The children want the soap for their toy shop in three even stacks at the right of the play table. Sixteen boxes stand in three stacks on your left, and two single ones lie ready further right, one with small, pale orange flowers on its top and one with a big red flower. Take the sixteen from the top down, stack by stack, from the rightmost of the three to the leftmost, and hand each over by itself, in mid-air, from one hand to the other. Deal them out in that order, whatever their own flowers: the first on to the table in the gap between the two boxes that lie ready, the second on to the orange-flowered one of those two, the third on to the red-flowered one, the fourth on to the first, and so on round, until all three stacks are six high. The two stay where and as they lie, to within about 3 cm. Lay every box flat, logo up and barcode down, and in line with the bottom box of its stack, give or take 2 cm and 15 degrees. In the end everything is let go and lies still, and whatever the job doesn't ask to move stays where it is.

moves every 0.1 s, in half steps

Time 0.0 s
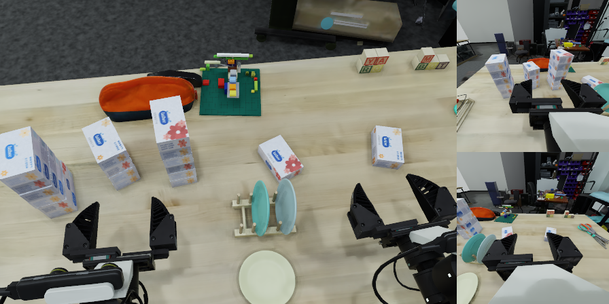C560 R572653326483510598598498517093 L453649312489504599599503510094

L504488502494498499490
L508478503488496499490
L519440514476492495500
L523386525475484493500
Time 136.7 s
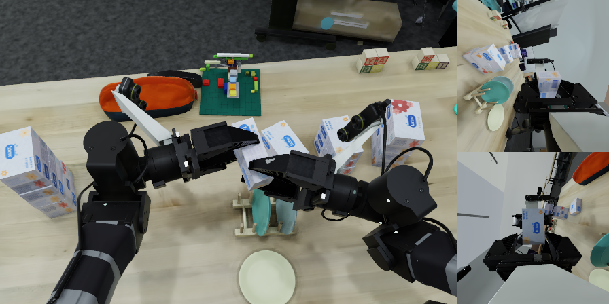C560 R504622315403488522493597524090 L510623325596501529508403477060

hold
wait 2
R504504502500502500494
R505506507500502500494
R505508507500502500490
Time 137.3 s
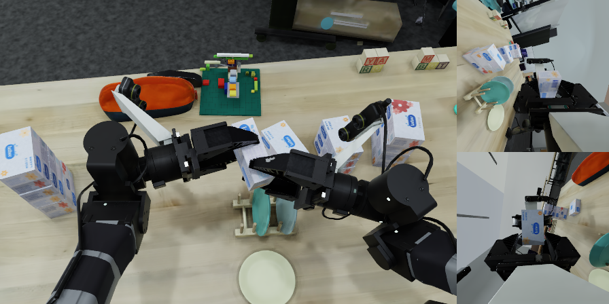C560 R505623316403489523494597523083 L510623325596501529508403477060

R506508505500502500493
R504504500500500500461
R502502498500500500464
R502502496500500500483
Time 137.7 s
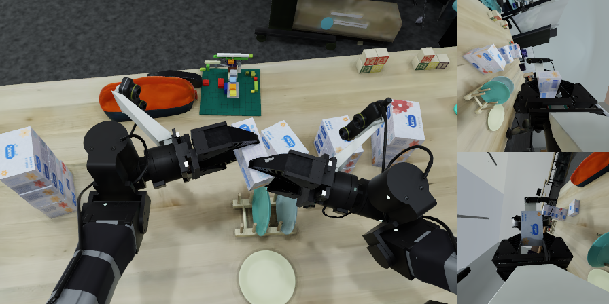C560 R505623317403489524494597523059 L510623326596501529508403477060

R502504496500500500484
R502504496500500500485
R502504498500500500485
R502504498 L500500500498500500521
R500504498 L500500500498500500521
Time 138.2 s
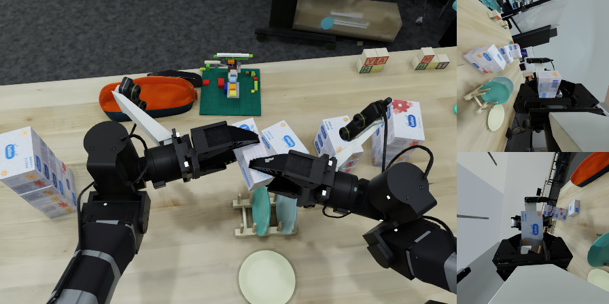C560 R505623317403489524494597523058 L510623326596501529508403477072

R500504498 L500500500500500500515
R500504498
R503506488 L491498509500496502500
R506506479500502498490 L482498520500492502500
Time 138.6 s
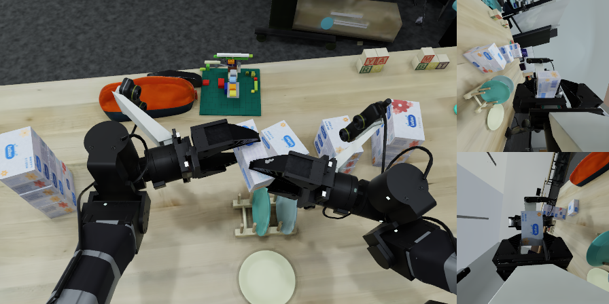C560 R506625316403490524495597522058 L510624326596502529508403479080

R508506487505510489490 L468508551501474506500
R506500501512520481490 L450514583505454513500
R505498529523528472490 L436532605505436523500
R506492555530532467490 L425542614510424533500
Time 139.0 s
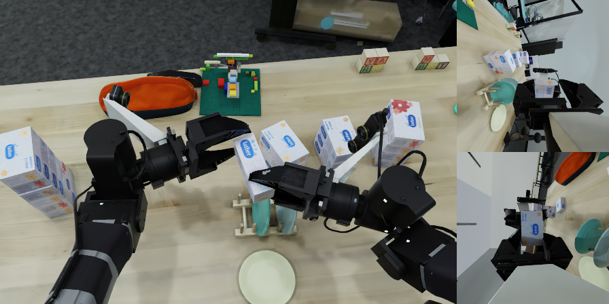C560 R507633316405506530511598517058 L505630333588510546517402489080

R510482576539534460490 L411554607511422544500
R511474582543532455490 L403562596510422553500
R517478584546526447490 L395568573507428561500
R522488587543522439490 L391570556506432567500
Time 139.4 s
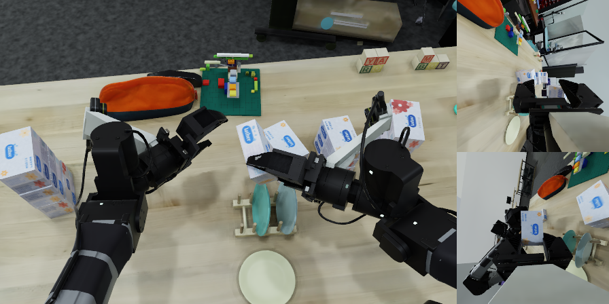C560 R509638326414528543540589523058 L491644346562531573542409503080

R532498586542516432490 L387570533504440573500
R539498583540512428490 L386580515497444576500
R551498580541506426490 L378586496489450579500
R558498577537500424490 L375584486487454581500
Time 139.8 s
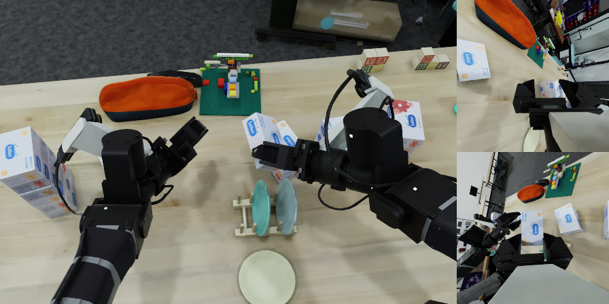C560 R516645335432555548571564528058 L476657347528551581567429521080

R566498572533494423490 L372574473485458583500
R571498568529488421490 L371568463480462584500
R577500565523482422490 L370562455476466586500
R584502562519476422490 L367558451474470588500
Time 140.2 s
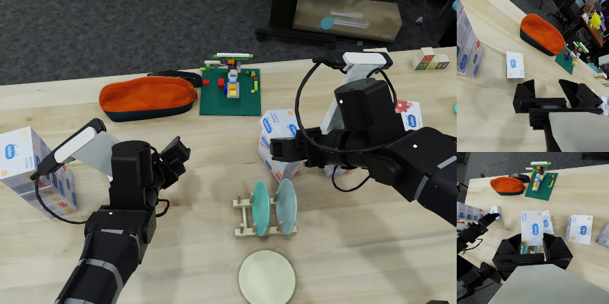C560 R528651342456577546589530535058 L459668342492564577583461540080

R584504560516476433490 L376556454473476579500
R582504558513474443490 L386560459470478571500
R561498547512480461490 L413552472476484554500
R540494539511484475490 L433540484484490536500
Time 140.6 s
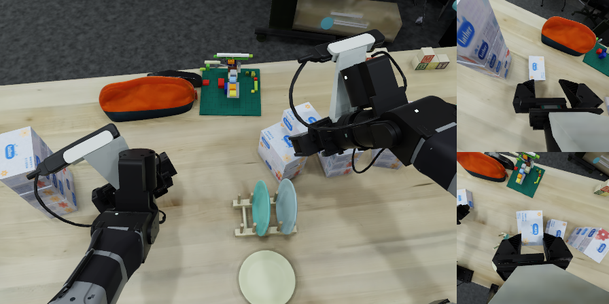C560 R541656349472586544589506545058 L446675338468565568587491549080

R517486526510490485490 L453522487489494523500
R508480519509494491490 L465518486490494517500
R502480514507496495490 L476514485493496511500
R503478512506498497490 L479514488493496509500
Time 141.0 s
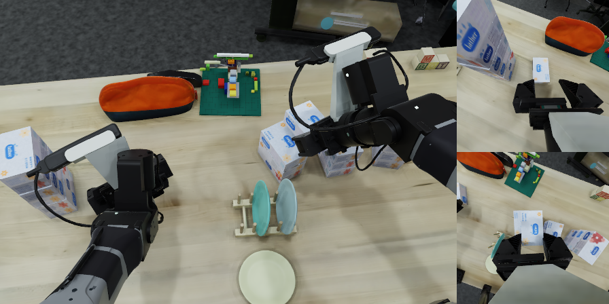C560 R542657350474586544588502548058 L444676338464565567587496550080

R502478514506500499490 L481512488493496509500
R503478512506500499490 L481512488493496507500
R501484510 L483510488495496507500
R501492506 L489508491496496504500
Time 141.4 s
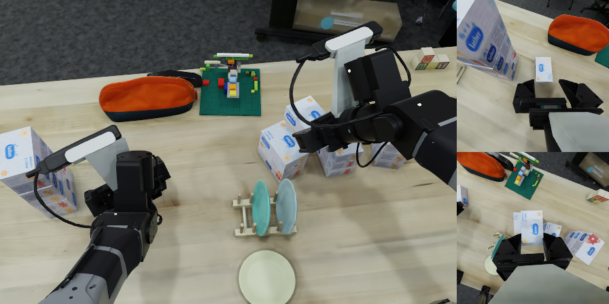C560 R542654351474585546588501548058 L442677337461565565586500551080

R502496502 L494504495
hold
hold
hold
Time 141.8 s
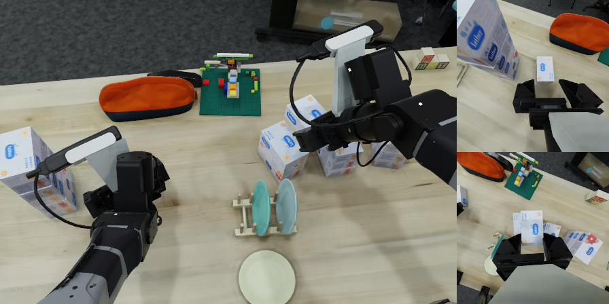C560 R542654352474585546588500548058 L441678336460565564586501552080

hold
hold
L502496504
R482504498 L497508510
R464508494498502500490 L492518517502502500500
